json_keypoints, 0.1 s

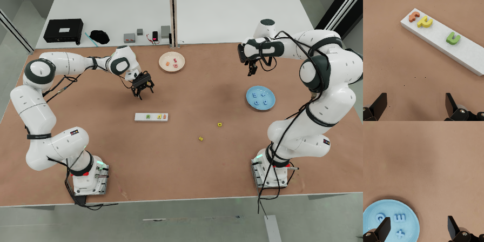R 548 -461 183, -1 0 -100, 100 3 -1, 89. L 463 206 51, -40 -29 -87, -56 83 -2, 89. Camera -311 2 1197, 45 -2 -89, -4 -100 0
{"right": {"points": [549.0, -461.6, 302.7, 493.7, -462.6, 183.1, 602.5, -459.6, 182.3]}, "left": {"points": [510.9, 240.4, 155.7, 432.4, 250.9, 50.4, 493.4, 160.6, 52.3]}}

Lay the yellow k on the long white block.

{"right": {"points": [549.0, -461.8, 302.7, 493.7, -462.6, 183.1, 602.5, -459.7, 182.3]}, "left": {"points": [534.0, 247.9, 164.5, 465.0, 255.0, 52.5, 543.4, 179.4, 52.3]}}
